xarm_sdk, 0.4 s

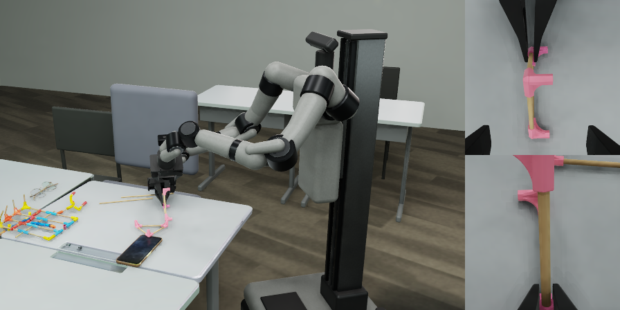R 555 -125 25, 5 86 -51, 100 -5 0, 7. L 551 -38 154, -5 -57 -82, -100 7 1, 52. Base. Camera 739 1605 832, -23 -91 -34, -97 24 0
right.set_servo_cartesian([554.7, -125.0, 24.9, -180.0, -59.6, 86.9])
right.set_gripper_position(67)
left.set_servo_cartesian([551.0, -38.0, 154.5, 179.5, -35.1, -93.9])
left.set_gripper_position(494)
base.move(0.0, 0.0, 0.0)

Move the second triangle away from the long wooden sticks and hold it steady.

right.set_servo_cartesian([555.4, -127.7, 24.5, -179.8, -59.7, 86.4])
right.set_gripper_position(0)
left.set_servo_cartesian([551.7, -38.5, 153.0, 179.7, -35.2, -93.8])
left.set_gripper_position(487)
base.move(-0.1, -0.1, 0.0)
